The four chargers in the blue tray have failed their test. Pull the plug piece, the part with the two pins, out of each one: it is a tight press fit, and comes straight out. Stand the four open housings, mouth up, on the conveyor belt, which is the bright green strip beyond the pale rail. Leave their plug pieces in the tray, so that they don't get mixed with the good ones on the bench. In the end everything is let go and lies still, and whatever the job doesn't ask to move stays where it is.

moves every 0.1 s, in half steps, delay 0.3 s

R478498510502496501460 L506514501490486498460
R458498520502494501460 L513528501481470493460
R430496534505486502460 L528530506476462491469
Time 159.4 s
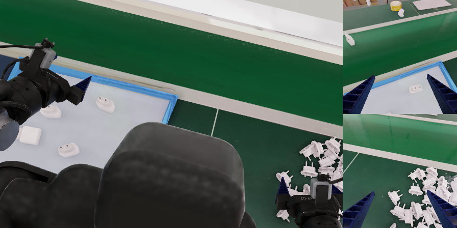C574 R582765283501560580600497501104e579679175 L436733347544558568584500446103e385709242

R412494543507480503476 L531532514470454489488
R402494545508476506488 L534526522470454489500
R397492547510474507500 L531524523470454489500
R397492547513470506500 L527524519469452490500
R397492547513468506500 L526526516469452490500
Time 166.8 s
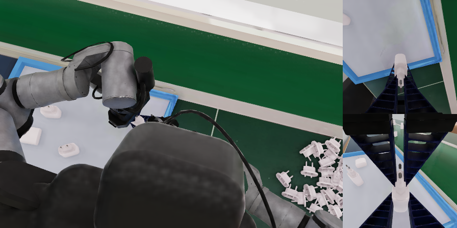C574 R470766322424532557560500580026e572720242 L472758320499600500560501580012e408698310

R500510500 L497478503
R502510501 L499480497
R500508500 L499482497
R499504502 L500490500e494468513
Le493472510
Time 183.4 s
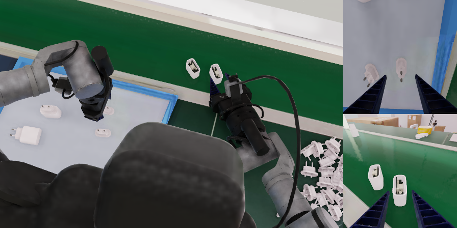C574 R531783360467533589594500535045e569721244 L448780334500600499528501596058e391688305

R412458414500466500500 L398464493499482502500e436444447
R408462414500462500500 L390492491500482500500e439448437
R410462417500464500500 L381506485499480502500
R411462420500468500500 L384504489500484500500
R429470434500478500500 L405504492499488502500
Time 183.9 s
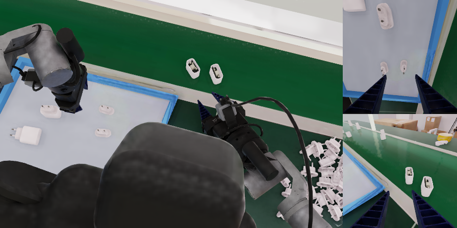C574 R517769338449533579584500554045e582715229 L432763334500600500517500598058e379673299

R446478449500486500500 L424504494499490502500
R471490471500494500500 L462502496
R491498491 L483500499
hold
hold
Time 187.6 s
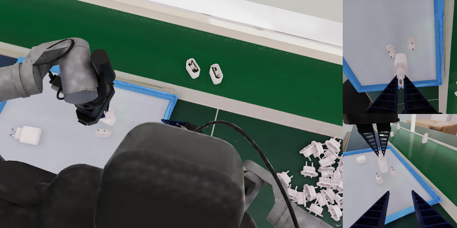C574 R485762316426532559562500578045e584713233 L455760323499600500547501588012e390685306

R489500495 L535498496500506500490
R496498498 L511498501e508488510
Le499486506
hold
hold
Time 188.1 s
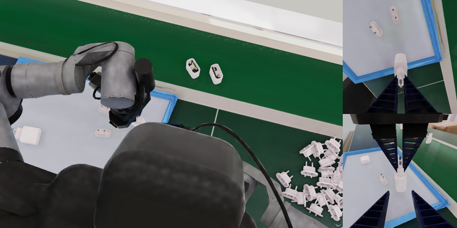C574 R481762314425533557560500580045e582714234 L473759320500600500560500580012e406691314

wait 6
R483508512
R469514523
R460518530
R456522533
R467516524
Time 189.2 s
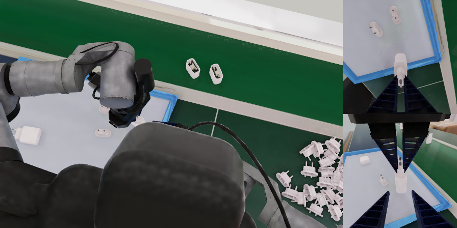C574 R479763316425532557561500580045e580716235 L472759320500600500560500580012e406689314

R479512517
R490508507
R495502502
hold
hold
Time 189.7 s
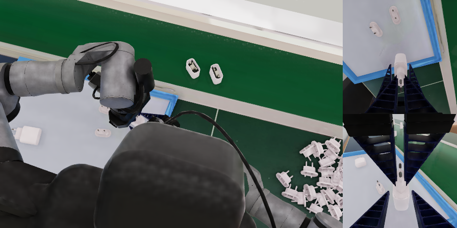C574 R471766322425532557561500580045e573720241 L472758320500600500560500580012e406689314

R498500499500498500460
R498500499500498500460
R501502498500500500469
R501500498500500500475
R500500500500500500475
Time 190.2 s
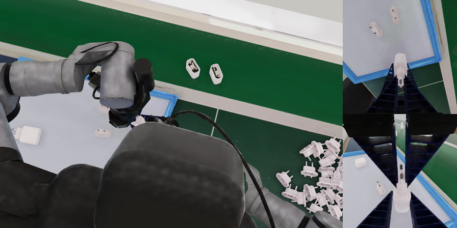C574 R470766322424532557560500580029e572720242 L472759320500600500560500580012e406689314

R500500500500500500475
R500504500 L501490503
R500508500 L501480503
R501514498 L502474501
R501518498 L502474501e500464515
R498510499 L498476499e497460516
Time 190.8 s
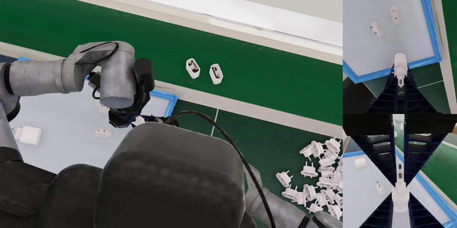C574 R470766322424532557560500580026e572720242 L472758320500600500560500580012e406688315

R500510500 L497478501
R500508500 L500482496
R499506502 L499482497
L500488500e501478507
L500496500e499482506
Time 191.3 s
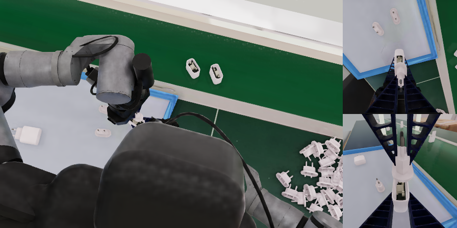C574 R471770322425533557560500580026e572720242 L473751321500600500560500580012e406682317

hold
L497502497
hold
hold
hold
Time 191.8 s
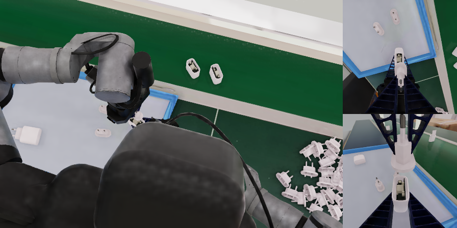C574 R471770322425533557560500580026e572720241 L473749321500600500560500580012e405679318

R523494484 L484500510
R543488469 L468500523
R579490477498508499490 L443502529
R601488491499518502490 L427504526
R613502523499528502490 L413506508500496500490
R608512547498534499490 L407508491500492500490
R610516563498538499490 L405510476499488502490
R606518566499542502490 L407510473499486502490
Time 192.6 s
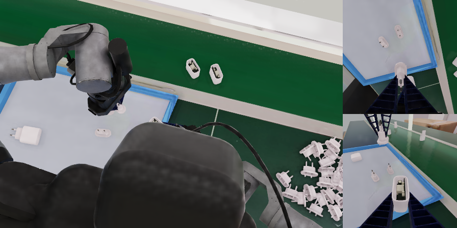C574 R488768319430532563567500574026e580716231 L459750326500600500560500580012e394674312

R608520567500544500490 L408516471500484500490
R609522565498544499490 L408524471500482500490
R609522565498540499490 L426550475499484502490
R607522564499538502490 L443572480499484502490
R606526566500534500490 L469590486497484501490
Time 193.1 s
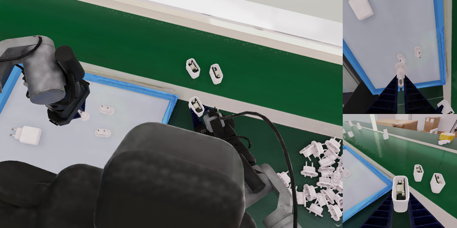C574 R515772336456532584589500546026e573720221 L435753321500600500549500587012e377663298

R603530569500528500490 L483598494497484501490
R577542566500516500490 L498594495498490499490
R554556560 L495586498e508576493
R524554539 L499566497e507562490
R507542523 L496550498
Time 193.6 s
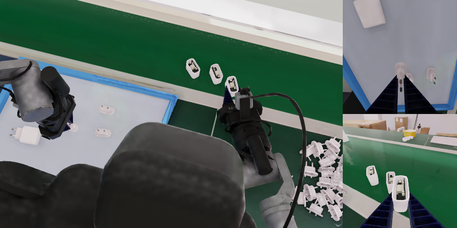C574 R541778353482532593598500519026e563725227 L426773318500600500537500593012e374667293

R495528511 L498530504
R499518506 L498520499
R501508503 L499510502
L498504499
hold
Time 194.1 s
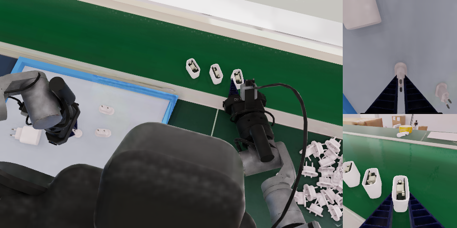C574 R546788361483532593598499518026e562725240 L425787317500600500536500593012e376679292

hold
R500500500499500502521 L500502500500500500540
R500500500499500502521 L500502500500500500540
R502500501500500500517 L498500499500500500537
L500500500500500500517
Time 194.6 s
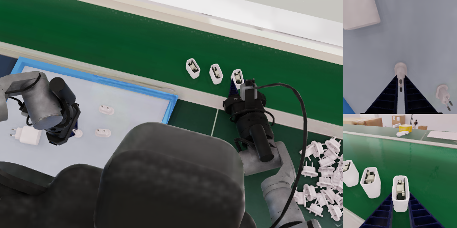C574 R546789362483532593598500518027e562724241 L425787317500600500536500593017e376680292

L500500500500500500505
hold
hold
hold
R502482481 L500484500
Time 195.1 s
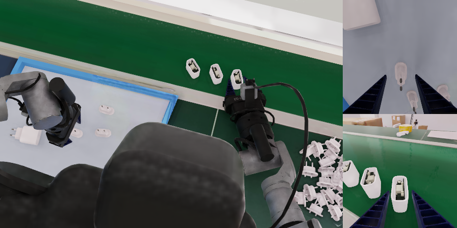C574 R546789362483532593598500518046e563724240 L425788317500600500535500593058e376679292

R506464463 L500466500
R501444441500498500500 L494446504
R489428427500496500500 L489436504
R454434428500484500500 L459450503502496501500
R423448432503472499500 L432470500503492499500
R402460435502464501500 L415490494500488500500
R396468439500460500500 L414498496499486502500
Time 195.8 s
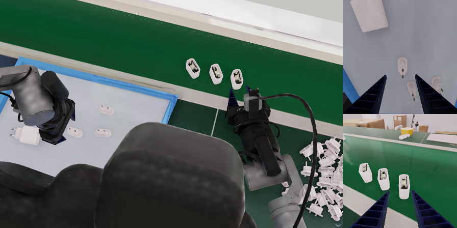C574 R544777349480533592598500521046e568723225 L422777317500600500535500594058e373670291

R394468443500456500500 L410502499499484502500
R394468443500456500500 L409504496499484502500
R399470443500462500500 L414504496499486502500
R400470443499466502500 L423502496499490502500
R421476455500474500500 L436502500499492502500
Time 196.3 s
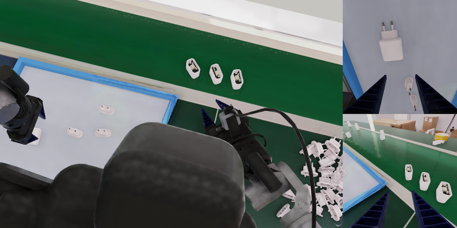C574 R519767333450533580585500553046e582714222 L402775317501600500525500597058e370655285

R441480466500484500500 L450502499500494500500
R469490481500492500500 L473500501
R489496495 L487500499
hold
hold
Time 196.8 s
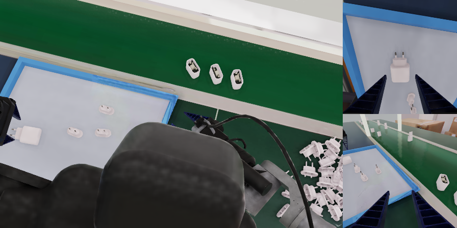C574 R500762321433533567571501571046e588710228 L386775316501600500519500598058e370650283

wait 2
L498520499
L498542499
L501554498
L498556499
L499540502
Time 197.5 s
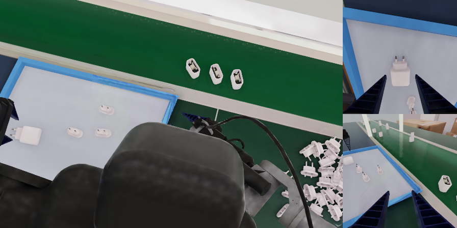C574 R499761321433533566570500571046e588710229 L385778316500600500518500598058e370652283

L499524502
L500510504
L502502501
hold
hold
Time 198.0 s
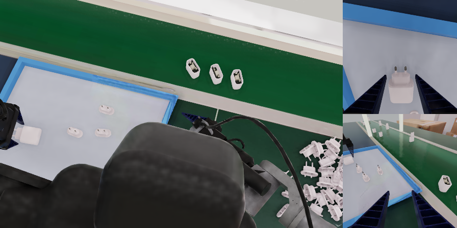C574 R499761321433533566570500571046e588710229 L385788316500600500518500598058e369662283

L502500501500498500460
L502500501500498500460
L502500501500500500460
L502500501500500500470
L502500501500500500470
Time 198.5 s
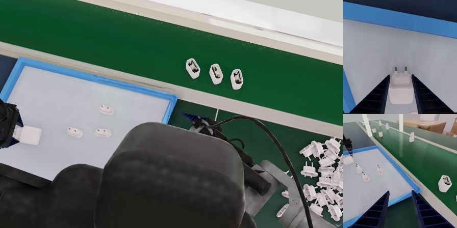C574 R499761321433533566570500571046e588710229 L385788316500600500517500599038e369662283

L500500500500500500470
R493500497495500506500 L500472500
R484500493488500512500 L500444500
R480502491481500518500 L516418503
R481502489477500520500 L539406502500502500490
R481502489477500522500 L568436505500522500490
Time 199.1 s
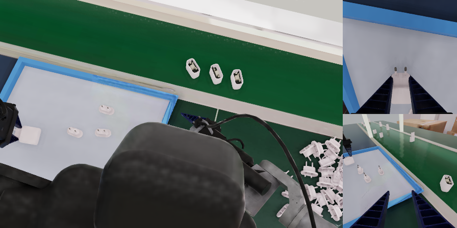C574 R498761321432532565570505571046e588709230 L385784316500600499517501599031e369659284

R478502490473498525500 L587470507501542498490
R480502491472498527500 L599488506502554496490
R484502493473498525500 L595490508503560499490
R483504490471498524500 L592492507501562498490
R484504491473498525500 L586492509501562498490
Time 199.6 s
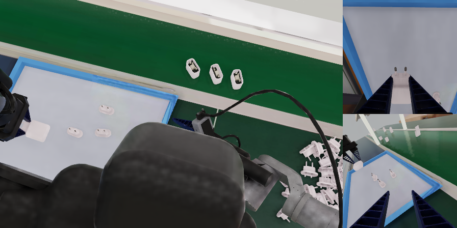C574 R492761318425531558566536566046e591705239 L399769316499600499537501593031e371649285

R483504490473498525500 L579492510501562498490
R483506490473498525500 L579492510501562498490
R481502489473498525500 L573492509501560498490e521568527
R483504490471498524500 L573494505501562498490e526568530
R482502492472498527500 L572494506501560498490
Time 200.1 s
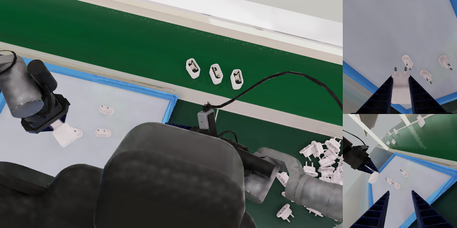C574 R488761316417525550552567553046e591699254 L420768318499600500582501558031e373663291

R483504490473498525500 L574494507500560500490
R483506490473498525500 L572494506500562500490
R481504489473498525500 L572494506500562500490
R479504488473498525500 L575494508500560500490
R479502488472498527500 L580494508500560500490
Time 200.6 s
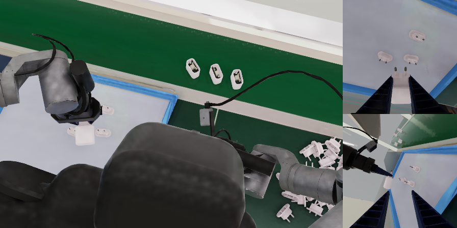C574 R484761314412515544532589532046e586699263 L439766319500600500600500503031e381678300

R479504488476498524500e473532492 L586494509503560499490
R479506488477498520500e476534485 L593494509503560499490
R481502493480500519500 L583494507500546500490
R482500492484500515500 L569494507500532500490
R488504492492500507500 L535498505499516502490
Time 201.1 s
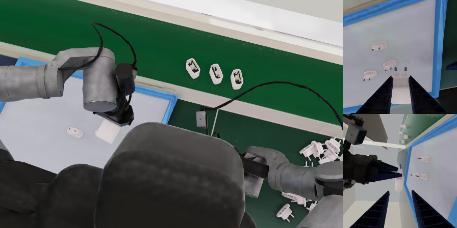C574 R478762311409505540509599509046e579704265 L460765320500600500585500448031e398686311

R495502496 L510500502
hold
hold
hold
hold
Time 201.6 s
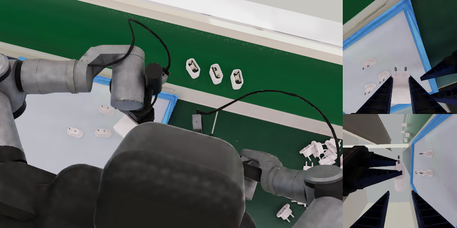C574 R476762310408500540500600501046e575708264 L472764321500600500573500432031e410689317

R480500506
R460500515
R450498523
R447498529
R460498521
R474498514e484512497
R490502508e494508493
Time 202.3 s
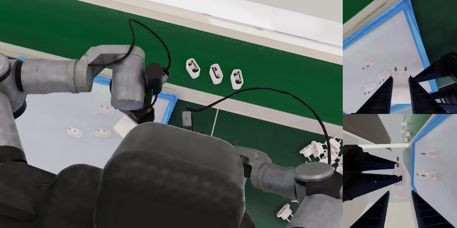C574 R468762312408500540500600500046e570710266 L472764321500600500573500432031e410689317

R498500505
hold
hold
hold
hold
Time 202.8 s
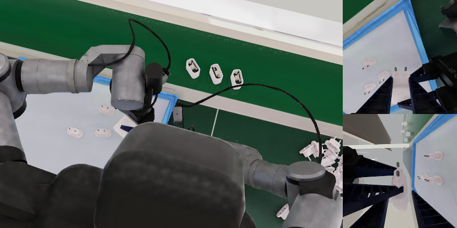C574 R463762315408500540500600500046e567712266 L472764321500600500573500432031e410689317

R500500500500500500460
R500500500500500500460
R500500500500500500469
R500500500500500500474
R500500500500500500474
R500500500500500500474
